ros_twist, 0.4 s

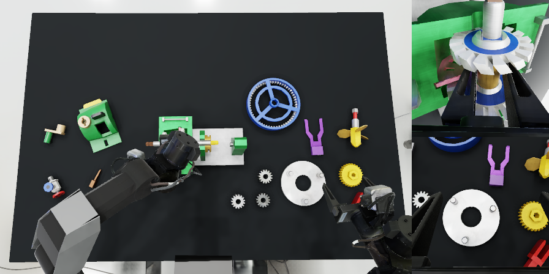R 302 -330 193, 78 12 -61, 15 -99 0, 93. L 408 93 113, 50 1 -87, 87 1 50, 22. Camera 325 3 853, 14 0 -99, 0 -100 0

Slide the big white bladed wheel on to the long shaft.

right_twist: {linear: {x: 0.000, y: 0.000, z: 0.000}, angular: {x: 0.00, y: 0.00, z: 0.00}}
right_gripper: {position: 0.094}
left_twist: {linear: {x: 0.000, y: 0.000, z: -0.024}, angular: {x: 0.00, y: 0.00, z: 0.00}}
left_gripper: {position: 0.000}
